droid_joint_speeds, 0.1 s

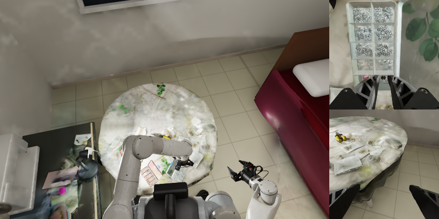R joints -128 -75 149 -122 8 29 72, 260 -399 124, 75 33 -57, 40 -92 0, 82. L joints 163 103 -133 -85 4 -28 -35, 326 -102 16, 0 -1 -100, 52 86 -1, 13. Camera -82 21 1309, 54 -3 -84, -6 -100 -1

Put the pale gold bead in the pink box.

[0.00, 0.00, 0.00, 0.00, 0.00, 0.00, 0.00, 0.00, 0.00, -0.02, 0.00, 0.00, 0.01, -0.03, 0.03, 0.95]
